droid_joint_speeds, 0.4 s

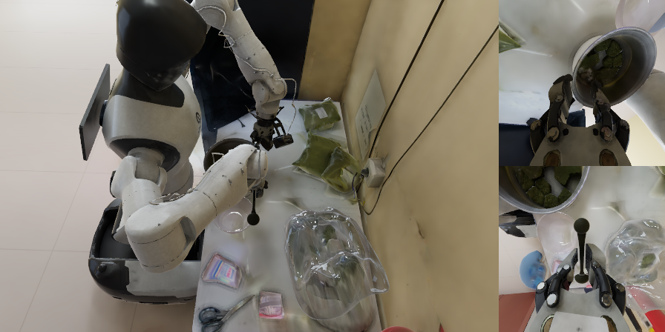R joints -118 39 133 -127 10 -25 53, 317 -146 221, 9 29 -95, 100 -3 8, 13. L joints 117 84 -114 -110 -57 -23 -32, 336 74 177, -9 -25 -96, -81 -55 22, 31. Camera 311 -726 1147, -1 59 -81, 100 3 1

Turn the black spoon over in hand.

[-0.13, -0.19, 0.08, 0.18, -0.39, -0.35, -0.38, 1.00, -0.24, -0.12, -0.06, -0.23, -0.48, 0.39, 0.23, 0.78]
